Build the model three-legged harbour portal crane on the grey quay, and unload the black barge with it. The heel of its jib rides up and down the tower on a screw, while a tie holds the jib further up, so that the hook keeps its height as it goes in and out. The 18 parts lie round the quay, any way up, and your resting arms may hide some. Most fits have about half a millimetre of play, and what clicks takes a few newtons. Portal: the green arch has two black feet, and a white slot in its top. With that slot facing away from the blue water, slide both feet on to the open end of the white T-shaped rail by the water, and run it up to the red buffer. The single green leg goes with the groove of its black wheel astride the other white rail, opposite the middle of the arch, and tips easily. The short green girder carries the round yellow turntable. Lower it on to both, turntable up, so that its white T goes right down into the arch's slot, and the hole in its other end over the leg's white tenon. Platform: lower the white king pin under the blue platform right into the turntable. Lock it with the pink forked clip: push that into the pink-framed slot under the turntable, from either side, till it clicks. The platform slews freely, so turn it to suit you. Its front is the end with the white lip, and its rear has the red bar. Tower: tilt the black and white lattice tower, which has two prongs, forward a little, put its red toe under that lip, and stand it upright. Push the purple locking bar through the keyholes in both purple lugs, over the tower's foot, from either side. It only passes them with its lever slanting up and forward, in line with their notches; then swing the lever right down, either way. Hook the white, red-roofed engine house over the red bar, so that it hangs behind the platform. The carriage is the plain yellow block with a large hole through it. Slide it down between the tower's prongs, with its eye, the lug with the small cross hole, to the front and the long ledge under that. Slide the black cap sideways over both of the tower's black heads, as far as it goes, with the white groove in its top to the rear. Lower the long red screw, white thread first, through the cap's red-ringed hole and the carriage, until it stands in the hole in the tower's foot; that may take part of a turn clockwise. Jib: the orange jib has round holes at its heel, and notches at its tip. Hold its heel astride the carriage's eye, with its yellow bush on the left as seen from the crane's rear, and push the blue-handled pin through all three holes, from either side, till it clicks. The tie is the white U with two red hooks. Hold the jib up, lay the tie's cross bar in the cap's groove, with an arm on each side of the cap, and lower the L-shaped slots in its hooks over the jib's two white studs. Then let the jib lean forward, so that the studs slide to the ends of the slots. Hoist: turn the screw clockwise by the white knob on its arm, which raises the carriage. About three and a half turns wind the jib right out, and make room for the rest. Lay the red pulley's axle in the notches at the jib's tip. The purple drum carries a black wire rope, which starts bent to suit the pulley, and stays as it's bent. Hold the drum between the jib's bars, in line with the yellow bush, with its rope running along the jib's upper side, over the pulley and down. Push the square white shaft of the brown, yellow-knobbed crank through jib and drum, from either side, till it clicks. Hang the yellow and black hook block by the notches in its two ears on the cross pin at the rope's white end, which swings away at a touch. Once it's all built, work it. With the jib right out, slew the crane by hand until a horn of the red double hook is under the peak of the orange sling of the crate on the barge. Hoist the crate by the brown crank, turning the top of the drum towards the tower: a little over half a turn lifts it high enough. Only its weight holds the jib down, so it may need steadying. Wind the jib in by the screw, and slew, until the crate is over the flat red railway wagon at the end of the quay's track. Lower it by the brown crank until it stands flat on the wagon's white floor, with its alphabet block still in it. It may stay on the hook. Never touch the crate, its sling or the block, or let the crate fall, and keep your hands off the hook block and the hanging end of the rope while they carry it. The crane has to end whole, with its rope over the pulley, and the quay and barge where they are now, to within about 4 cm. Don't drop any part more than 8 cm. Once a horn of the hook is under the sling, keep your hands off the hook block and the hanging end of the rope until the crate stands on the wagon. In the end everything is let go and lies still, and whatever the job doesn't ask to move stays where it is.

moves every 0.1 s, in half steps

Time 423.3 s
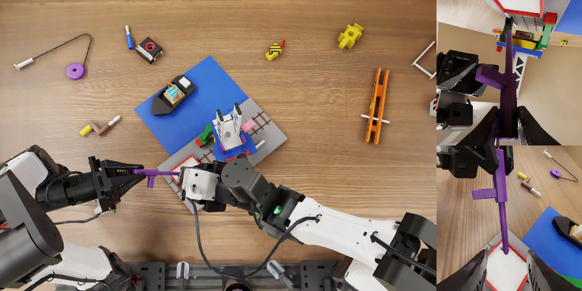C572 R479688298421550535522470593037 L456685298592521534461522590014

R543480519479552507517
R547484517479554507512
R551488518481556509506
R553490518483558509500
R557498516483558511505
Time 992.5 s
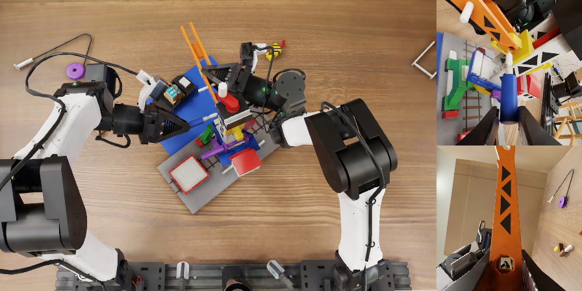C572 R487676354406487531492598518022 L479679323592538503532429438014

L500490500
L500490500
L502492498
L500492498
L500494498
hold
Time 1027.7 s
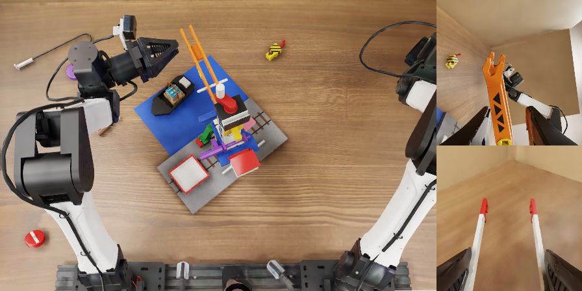C572 R640707386561544566573500432063 L472671366591499541507402482028

L514528497480502493500
L510524499486502495500
L510524499490502497500
L510524499492502497500
L510522501
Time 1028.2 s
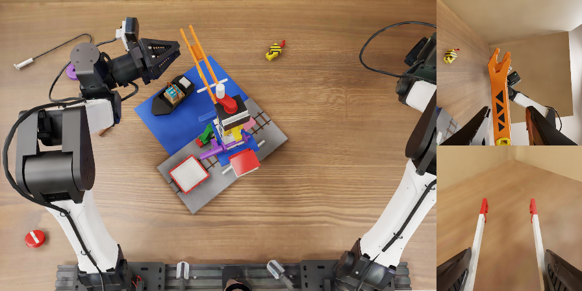C572 R640707386561544565573500432063 L473673366591499540504401488028

L508520501
L504510500
hold
hold
hold
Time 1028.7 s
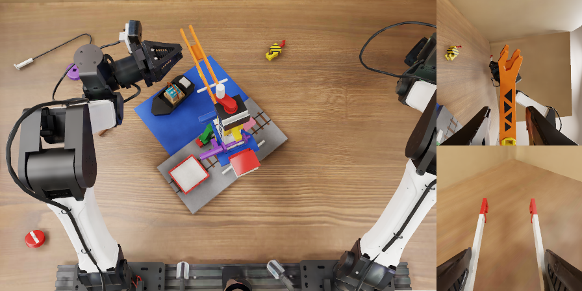C572 R640707386561544565573500432063 L474675366592499540504401490028

L513502509500496502500
L525502516
L523502516
L517498519502494502500
L512494525504494502500
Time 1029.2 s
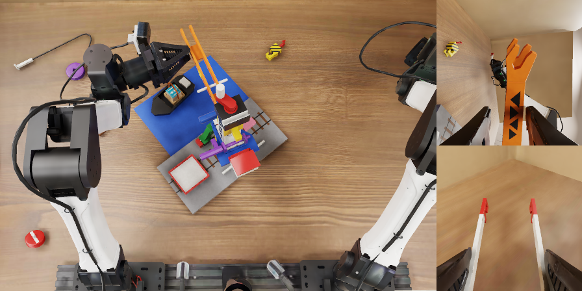C572 R640707386561544565573500432063 L478676366592501539504400493028

L514490527506494502500
L514486527508494503500
L508486523506494502500
L508486523506496502500
L510486523506496500500
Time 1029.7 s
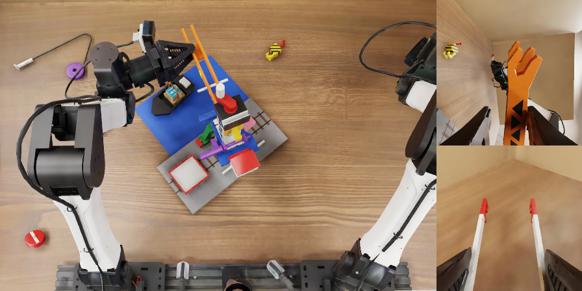C572 R640707386561544565573500432063 L481677367592501540504400493028

L512486525508496501500
L514488525506496500500
L508486523506496500500
L505486520506496500500
L501488518506496500500
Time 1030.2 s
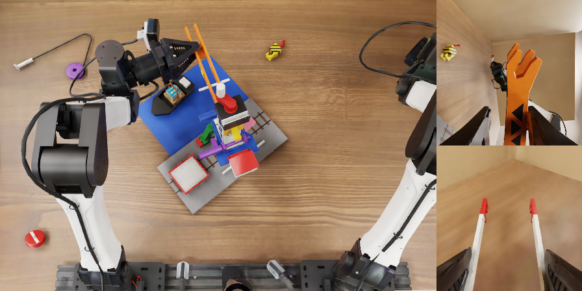C572 R640707386561544565573500432063 L483677368592501540504400492028

L499488518504496500500
L499488516504496500500
L499486516506496500500
L499488514
L499490510
L500492504
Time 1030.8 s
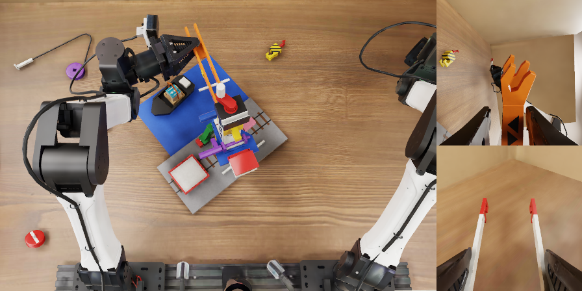C572 R640707386561544565573500432063 L483675370591500542505401490028

hold
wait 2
L504498498500504500500
L510498499500508500500
L514498501500512500500
L516502499500514500500
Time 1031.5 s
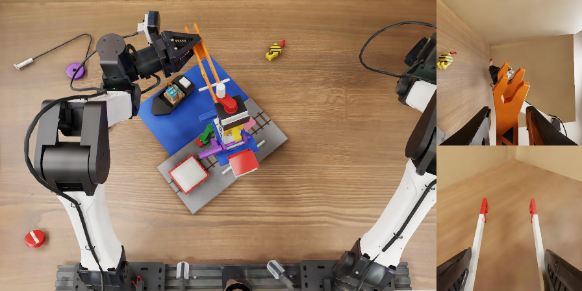C572 R640707386561544565573500432063 L484674372592500540504401490028

L512504495498512500495
L509504491498508500495
L505502490498506500490
L503502492500506500490
L503502492500506500490
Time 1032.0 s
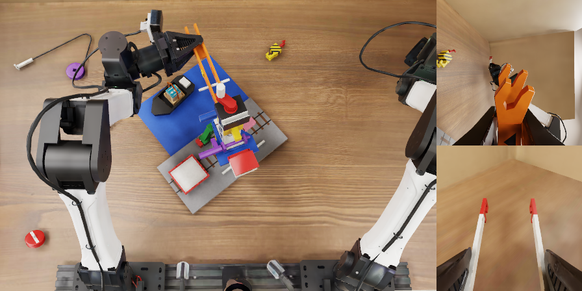C572 R640707386561544565573500432063 L485675372592500538504401490017

L503502492500506500492
L503502492500506500495
L503502492498506500495
L503504492498504500505
L502504494
